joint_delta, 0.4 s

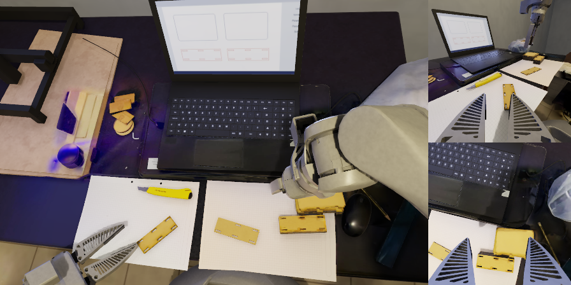R joints 26 -30 -112 -68 137 -58 -34, 606 -144 98, 18 6 -98, 30 -95 0, 114. L joints 102 28 -18 -99 -17 -5 -51, 446 246 42, 70 -64 -33, -69 -73 -5, 50. Camera 377 -95 812, 39 20 -90, 15 -98 -15

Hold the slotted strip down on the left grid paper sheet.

R489523495591486463537501 L500500500500500500500501
